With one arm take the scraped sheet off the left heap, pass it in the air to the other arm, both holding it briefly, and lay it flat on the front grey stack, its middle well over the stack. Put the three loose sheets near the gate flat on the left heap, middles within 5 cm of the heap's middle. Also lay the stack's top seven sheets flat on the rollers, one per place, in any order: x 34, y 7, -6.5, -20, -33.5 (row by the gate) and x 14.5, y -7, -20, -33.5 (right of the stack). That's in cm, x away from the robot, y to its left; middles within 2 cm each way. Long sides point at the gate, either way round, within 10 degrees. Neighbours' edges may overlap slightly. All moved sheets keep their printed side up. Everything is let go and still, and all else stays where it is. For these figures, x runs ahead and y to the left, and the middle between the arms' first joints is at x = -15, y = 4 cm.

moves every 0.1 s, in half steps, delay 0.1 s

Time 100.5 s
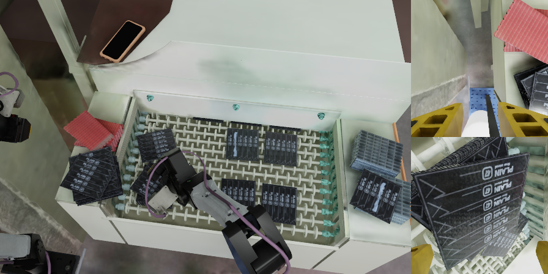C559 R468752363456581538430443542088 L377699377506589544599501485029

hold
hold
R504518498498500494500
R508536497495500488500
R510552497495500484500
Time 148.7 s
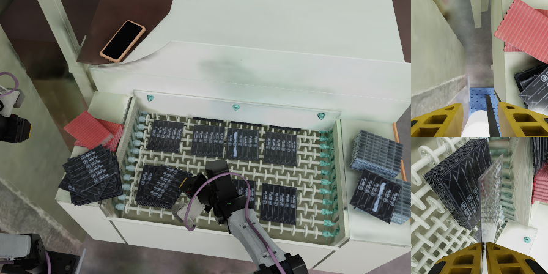C559 R483742355434561544447421531003 L377699377506589544599501485029

R502504498
R502506498
R502506498
R502506498
R502506498
R502506498
R502506498
R502504498
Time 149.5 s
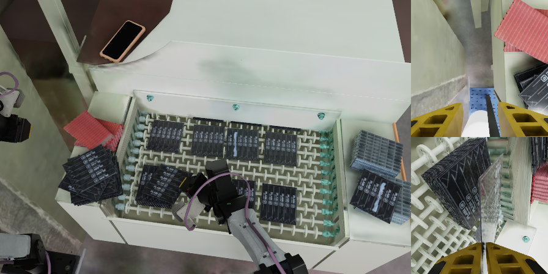C559 R483742355434561545448421531003 L377699377506589544599501485029

R502504498
hold
hold
hold
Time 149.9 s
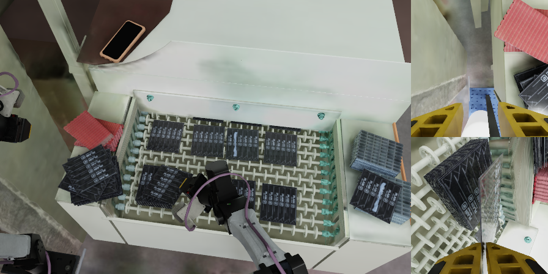C559 R483742355434561544447421531003 L377699377506589544599501485029

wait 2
R517494511500528500506
R531490520500556500500
R545482519502582504500
R549470515508594507500
